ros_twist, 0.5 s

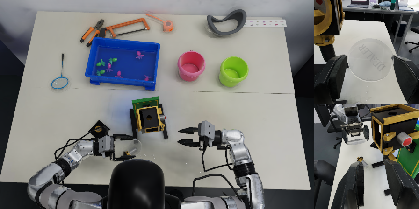R 233 -116 209, 6 97 -24, 99 -8 -7, 31. L 206 51 146, 8 -99 -10, -100 -8 1, 57. Camera 24 -32 1079, 35 0 -94, 2 -100 1

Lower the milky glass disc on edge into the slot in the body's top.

right_twist: {linear: {x: -0.016, y: 0.037, z: -0.014}, angular: {x: -0.17, y: -0.68, z: 0.20}}
right_gripper: {position: 0.032}
left_twist: {linear: {x: 0.000, y: 0.000, z: 0.001}, angular: {x: 0.00, y: 0.00, z: 0.00}}
left_gripper: {position: 0.016}
